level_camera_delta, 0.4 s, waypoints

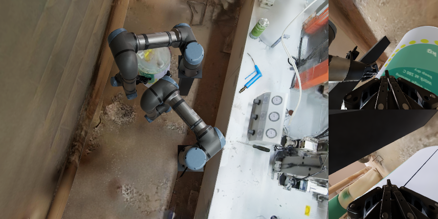R 34 1721 655, 25 43 87, -60 77 -20, 0. L -116 1708 591, 80 54 25, -56 55 62, 0. Camera 1435, 0 98 20, 100 0 0

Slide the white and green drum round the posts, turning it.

R490494528512496483499 L496496523505496503500
